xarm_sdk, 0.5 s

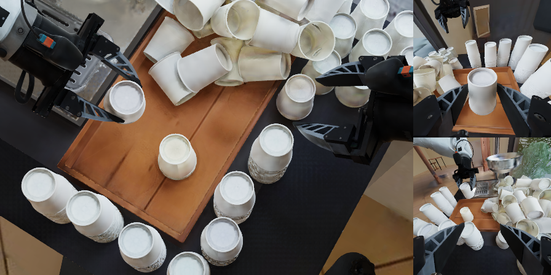R 429 -60 188, 12 81 -57, 96 -25 -15, 70. L 406 195 138, -20 -79 -58, -94 32 -11, 49. Camera 143 28 959, 27 5 -96, 19 -98 0
right.set_servo_cartesian([428.6, -60.3, 187.7, -165.5, -53.9, 63.8])
right.set_gripper_position(743)
left.set_servo_cartesian([406.2, 194.5, 138.0, -169.0, -53.9, -117.6])
left.set_gripper_position(526)

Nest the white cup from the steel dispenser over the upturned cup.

right.set_servo_cartesian([428.7, -60.3, 187.8, -165.4, -53.9, 63.7])
right.set_gripper_position(756)
left.set_servo_cartesian([390.6, 167.6, 133.6, -174.8, -61.5, -106.3])
left.set_gripper_position(497)
